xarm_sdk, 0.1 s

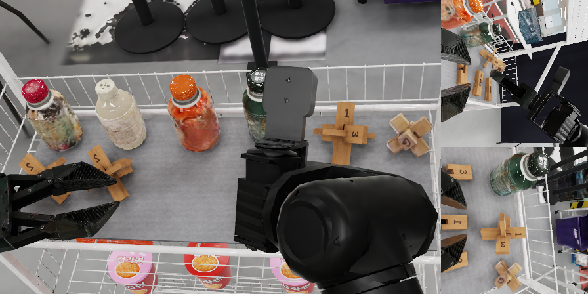R 578 -138 78, 64 -8 -77, -13 -99 0, 36. L 492 103 152, 33 -92 -20, -94 -31 -15, 27. Camera 151 -202 733, 56 24 -79, 14 -97 -19
right.set_servo_cartesian([578.0, -137.7, 77.8, 179.8, -40.0, -7.3])
right.set_gripper_position(321)
left.set_servo_cartesian([491.5, 102.7, 151.7, -142.7, -75.6, -108.2])
left.set_gripper_position(242)

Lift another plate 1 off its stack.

right.set_servo_cartesian([580.9, -136.9, 67.7, 179.9, -39.9, -7.4])
right.set_gripper_position(319)
left.set_servo_cartesian([491.3, 102.6, 151.5, -142.6, -75.6, -108.3])
left.set_gripper_position(255)
